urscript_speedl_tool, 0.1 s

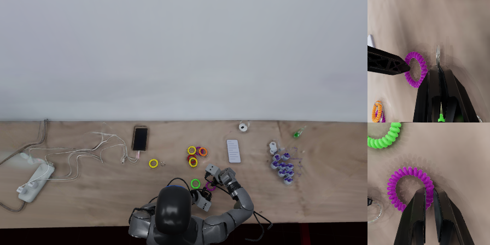R 184 1193 348, -32 95 4, 58 17 80, 7. L 145 1187 283, 68 68 26, -39 64 -67, 1. Camera 1211, 2 85 52, 100 -2 0

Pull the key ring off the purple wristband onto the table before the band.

speedl(in_tool([0.001, 0.002, 0.013, 0.01, 0.02, 0.02]), a=5) # right
rq_move(255) # right
speedl(in_tool([-0.004, 0.002, 0.006, 0.04, 0.01, -0.03]), a=5) # left
rq_move(255) # left
